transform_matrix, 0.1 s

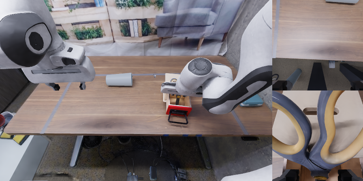R 464 -209 114, 38 -6 -92, -16 -99 -1, 48. L 331 253 313, 1 -1 -100, 2 -100 1, 78. Camera 14 19 628, 68 0 -73, -1 -100 -1
right matrix: 0.911 -0.164 0.379 0.464 -0.154 -0.986 -0.056 -0.209 0.383 -0.007 -0.924 0.114; gripper: 0.048
left matrix: 1.000 0.023 0.010 0.331 0.023 -1.000 -0.007 0.253 0.010 0.007 -1.000 0.313; gripper: 0.078

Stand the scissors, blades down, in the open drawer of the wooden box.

right matrix: 0.913 -0.162 0.375 0.426 -0.148 -0.987 -0.065 -0.205 0.381 0.004 -0.925 0.166; gripper: 0.078
